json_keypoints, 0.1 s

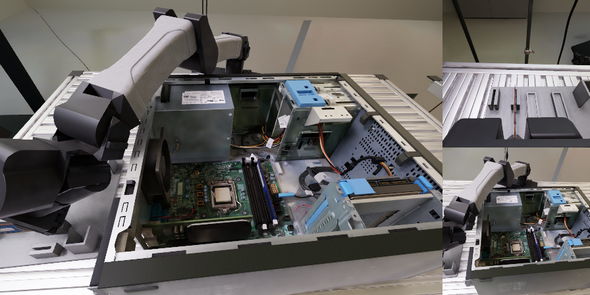R 612 -242 33, 29 -83 -47, -95 -32 -2, 2. Camera 688 82 382, -68 -11 -73, -20 98 5
{"arm": {"points": [576.9, -142.3, 89.3, 622.6, -238.8, 33.5, 601.9, -245.9, 33.1]}}

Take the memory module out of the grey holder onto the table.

{"arm": {"points": [576.9, -142.9, 95.4, 621.9, -240.1, 40.2, 602.9, -246.5, 39.7]}}
